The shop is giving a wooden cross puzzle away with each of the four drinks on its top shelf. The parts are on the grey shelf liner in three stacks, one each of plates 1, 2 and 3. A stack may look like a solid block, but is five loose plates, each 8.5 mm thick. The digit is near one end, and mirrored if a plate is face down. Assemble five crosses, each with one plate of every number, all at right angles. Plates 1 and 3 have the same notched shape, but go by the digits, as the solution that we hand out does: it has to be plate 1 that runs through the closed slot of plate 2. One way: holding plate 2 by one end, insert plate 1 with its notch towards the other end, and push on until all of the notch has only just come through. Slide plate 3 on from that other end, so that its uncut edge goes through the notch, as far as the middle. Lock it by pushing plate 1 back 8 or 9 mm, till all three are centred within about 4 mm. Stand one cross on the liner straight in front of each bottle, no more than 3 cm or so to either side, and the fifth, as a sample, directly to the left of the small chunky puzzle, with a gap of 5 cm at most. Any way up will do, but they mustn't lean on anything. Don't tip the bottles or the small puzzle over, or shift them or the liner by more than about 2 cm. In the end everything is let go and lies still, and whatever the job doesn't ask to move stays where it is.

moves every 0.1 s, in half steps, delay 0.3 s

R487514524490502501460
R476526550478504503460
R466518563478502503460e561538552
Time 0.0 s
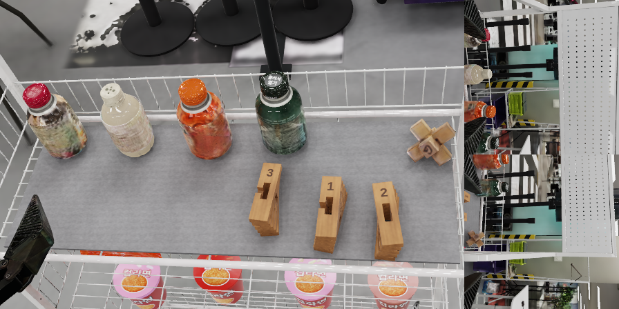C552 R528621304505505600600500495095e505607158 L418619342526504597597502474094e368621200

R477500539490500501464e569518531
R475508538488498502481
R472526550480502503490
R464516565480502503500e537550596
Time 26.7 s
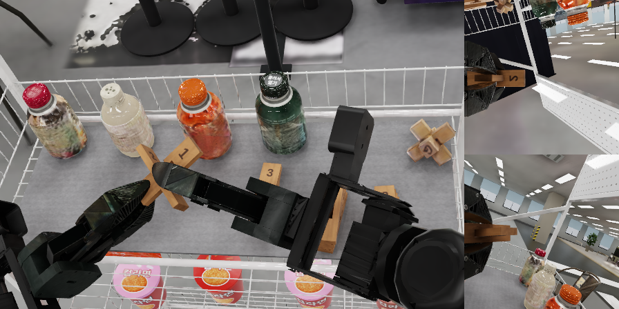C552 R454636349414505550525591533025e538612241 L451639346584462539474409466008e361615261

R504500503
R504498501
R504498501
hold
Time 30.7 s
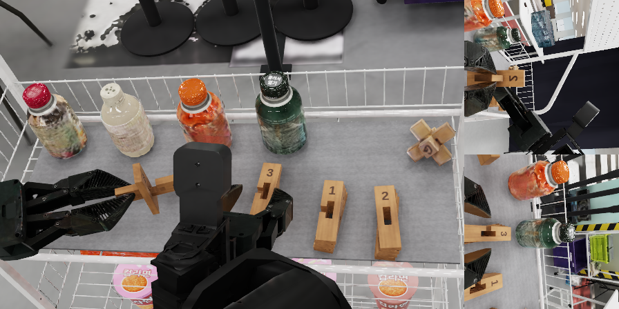C552 R479662356519557579597500476041e523619241 L443646349598507519518513402008e353607267

L501500496
hold
hold
hold
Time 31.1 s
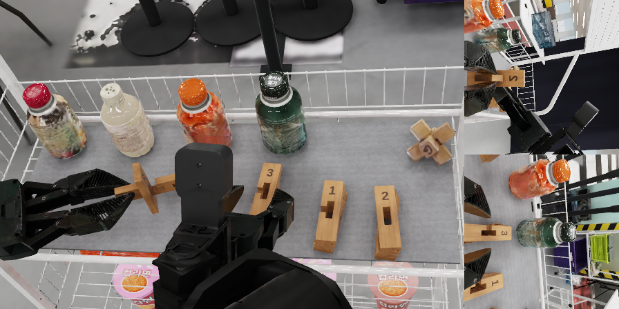C552 R480663357519558579597500476041e523619241 L443646349598508519518514403008e352607267

hold
R498514500500502498500
R498528498
R496534497
R499534496500502500500
R499526496
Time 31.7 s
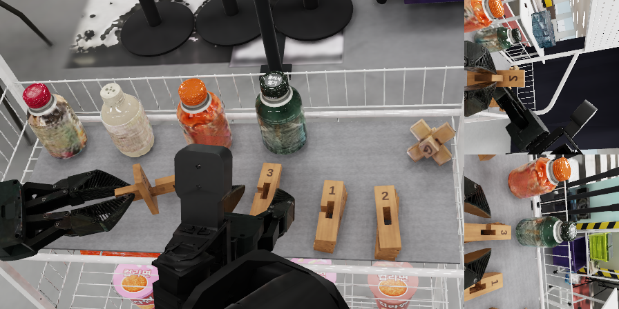C552 R479664357520557580597500475041e522619241 L443646349598508519518514403008e352607266

R497522494
R499512496498500500460e505496507
R497506496498500500460e507494507
R502500500500500498467
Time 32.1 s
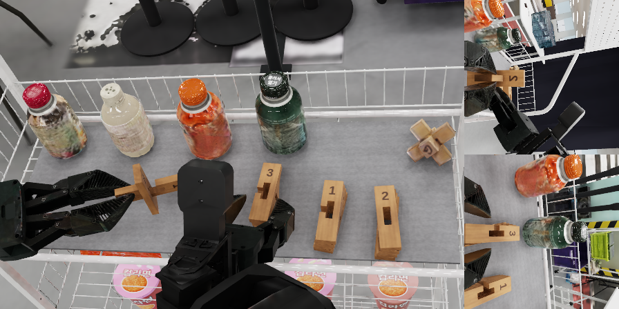C552 R479669357521557580597500474041e520620241 L443646349598508519518514403008e352607266

R500500500500500500476
R502502500500500500476
R502502500500500500476
R502478500
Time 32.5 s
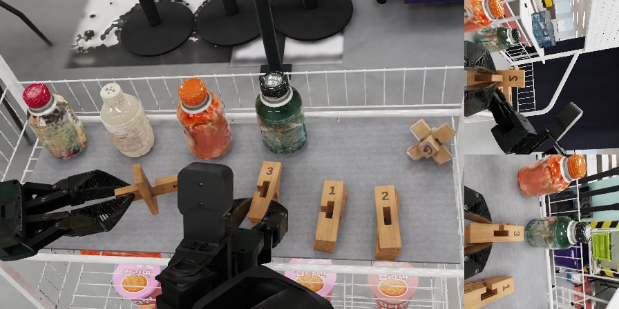C552 R479670356521557579597500475024e521620241 L443646349598508519518514403008e352607266

R500454498
R490434497507496505490
R483432492509490509490
R475438479512484513490
R466438474516482516490
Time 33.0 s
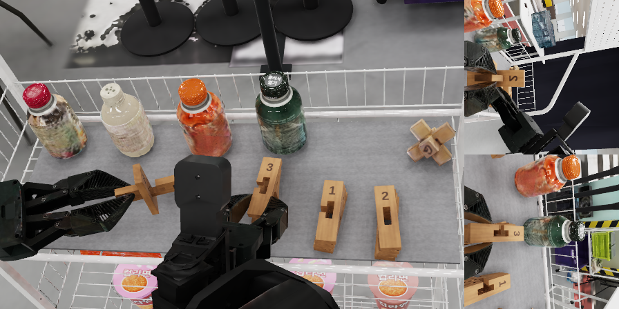C552 R479665356521557580597500475024e523619241 L443646349598508519518514403008e352607266

R475460479512486513490
R473458477512486513490
R468448474514482514490
R473458477511486511490
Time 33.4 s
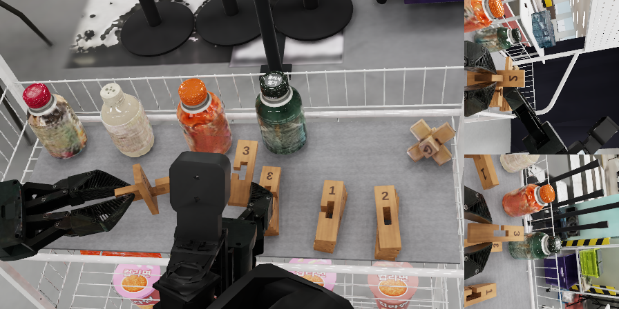C552 R474653353508551586598510485024e530618237 L443646349598508519518514403008e352607266

R475458477511486511490 L512500498
R468452474514482514490 L522500497
R477458477512484513490 L524498497
R479466481509488511490 L520498497
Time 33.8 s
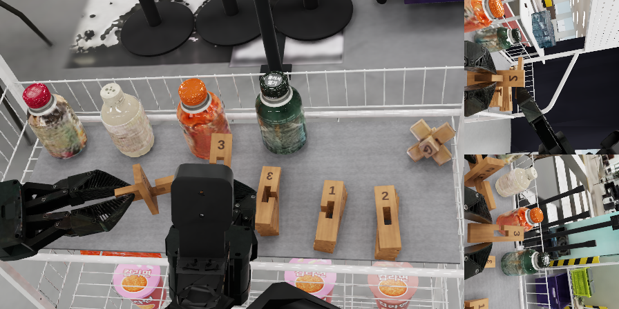C552 R469644349494543590598519497024e536617232 L443646349598508519518514403008e352607266

R482468482509490509490 L516496500
R484470484509490507490 L516496498
R486476488507492507490 L514496500
R489482489505494505490e502502484 L512498500
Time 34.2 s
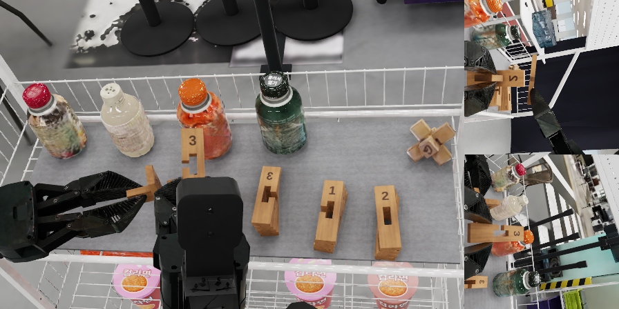C552 R464636345481535592596527509024e541616228 L447646348598508519518514403008e353607267

R491488491504494503490 L508496501
R493496495504496503490 L510498501
R496504497503498504490 L514496498
R493512495501496504490 L518496498
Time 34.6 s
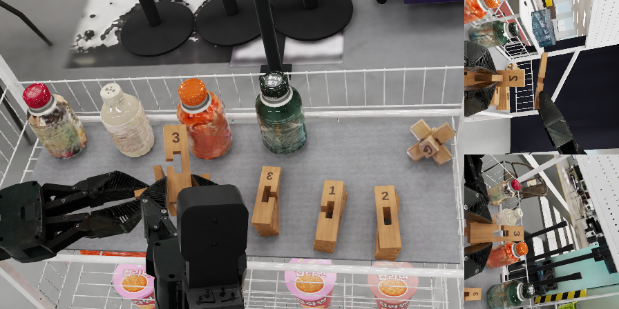C552 R461631342475530592594530516024e542615226 L449646348598508519518514403008e354608267

R491512495503496504490 L518496498
R496512497 L514498500
R497510496 L508496501
L502498502
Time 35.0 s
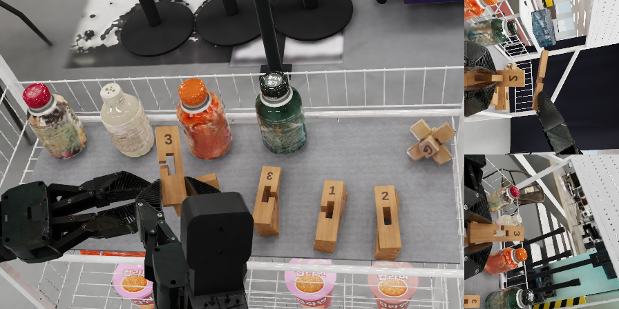C552 R460631342471526592593533519024e542616224 L451646348598508519518514403008e354608267

hold
hold
R504502497502496502490
R510502497506494501490
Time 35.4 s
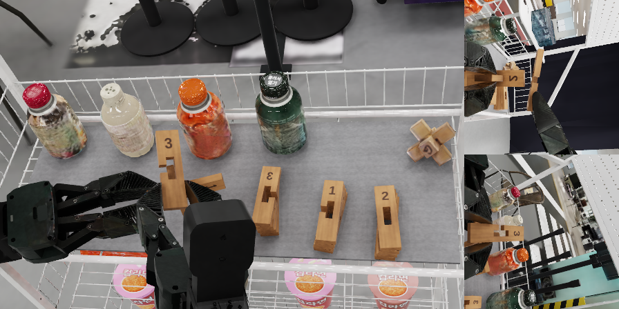C552 R460633341471526592592533520024e542616223 L453646347598508519518514403008e355608267

R512512498
R504516501
R500516502
R500516502
R498512500
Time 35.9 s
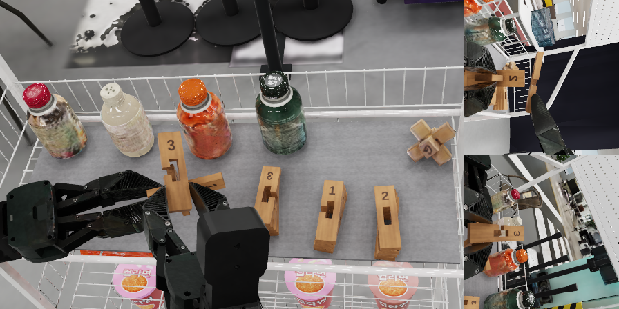C552 R461634341469523592592533523024e544616222 L453646347598508519518514403008e355608267

R492506501
R488502504
R487500506
R489500508
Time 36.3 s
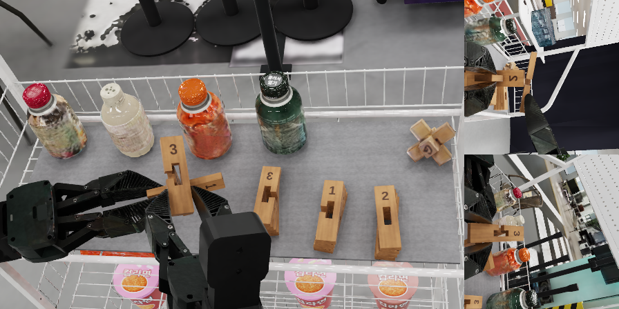C552 R460636341469523592592533523024e543616222 L453646348598508519518514403008e355608267

R489500508
R493500505497500492490
R494500503494500485490
R496498501495500480490 L504496497
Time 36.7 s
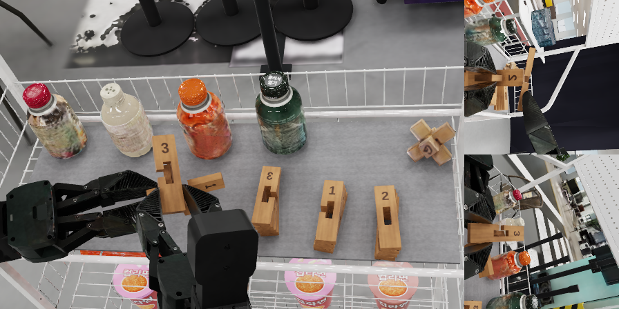C552 R458636342469523592592533523024e541617223 L453646348598508519518514403008e355608267

R496498501495500480490 L504496497
R496500501495500480490 L504496497
R496498501493500481490 L502496498
R496500499493500481490 L502496498
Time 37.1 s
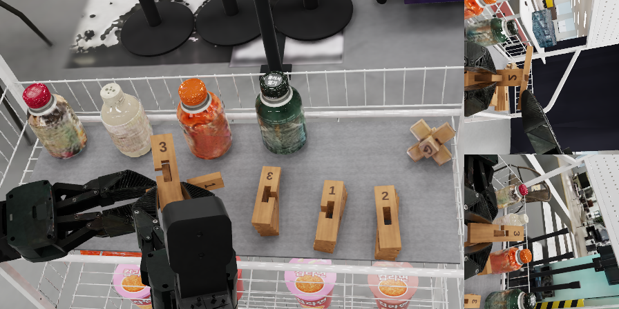C552 R458636343472530591595523521024e541616227 L452646348598508520518514403008e355608267

R496498499495500480490 L502496498
R496500501495500480490
R496502501495500480490
R498502500493500481490e479504521
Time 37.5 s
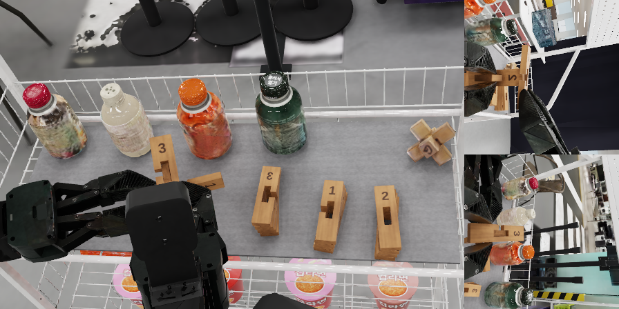C552 R458636343478537590598510519024e540615233 L453646348598508519518514403008e355608267

R498498500494502483490e475504521
R500498500497500494490 L498504502
R502502500501498504490 L498506502
R504504497 L498506500
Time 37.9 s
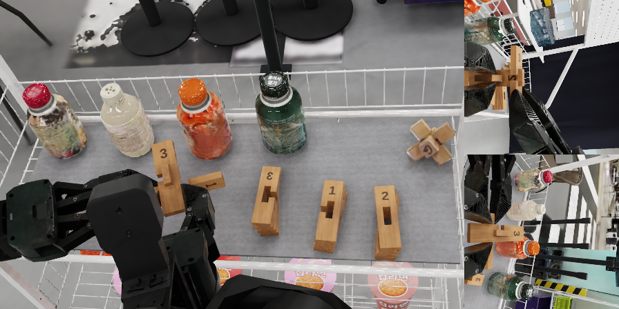C552 R458638343485544589598497518024e537615237 L453645347598508519517514403008e355608267

R502510498497500504490 L498504500
R500512502497500506490 L496504503
R500516502497500506490
R502518502495500505490
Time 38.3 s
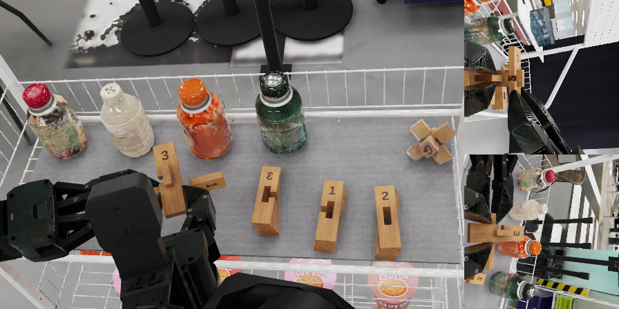C552 R458638343484545588598498519024e537615237 L453645347598508519517514403008e355608267

R502516502495500505490
R502508502
hold
hold
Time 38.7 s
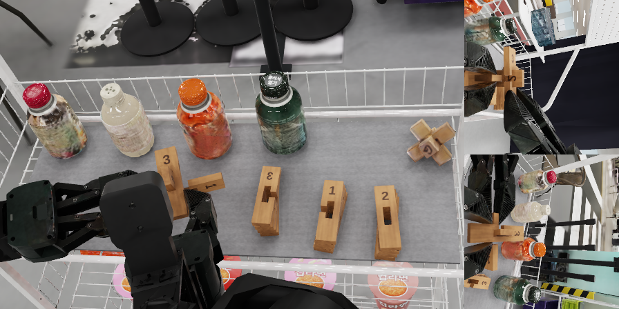C552 R458641343482546587598502519024e537615236 L453646348598508519517514403008e355608267

hold
R500506500501500506490
R500510500499500510490
R506512499499500506490
R510506501
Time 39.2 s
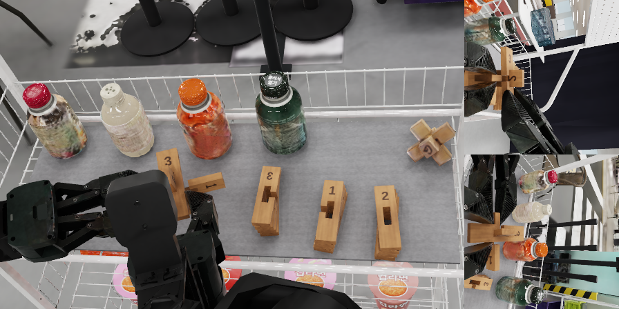C552 R458642343481546587598504519024e537616236 L453646348598508519518514403008e355608267

R512504500
R514504498
R508502501
R504502503
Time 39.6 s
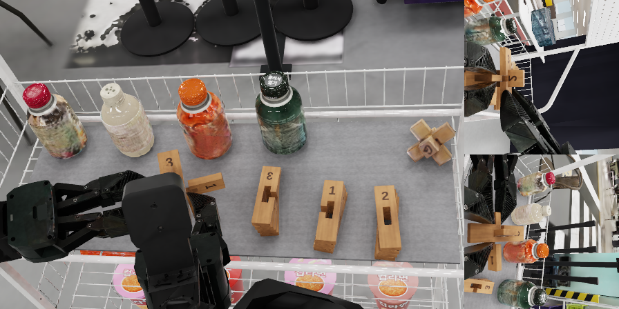C552 R458643343479546586598508520024e538616234 L453646348598508519518514403008e355608267

R504504501499500496490
R504506497
R500506498499502494490
R498506500497502490490
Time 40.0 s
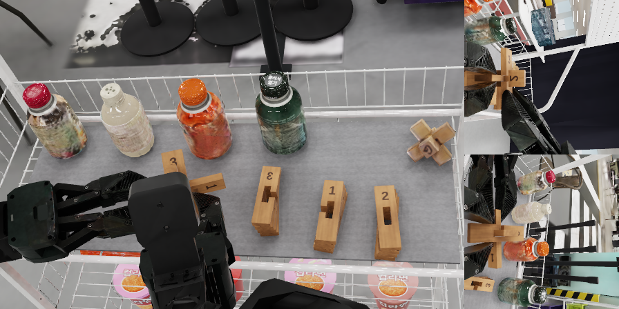C552 R459643343479546586598508520024e538615234 L453646347598508519518514403008e355608267

R498504500497500492490
R500504500
R500506500
R500506500
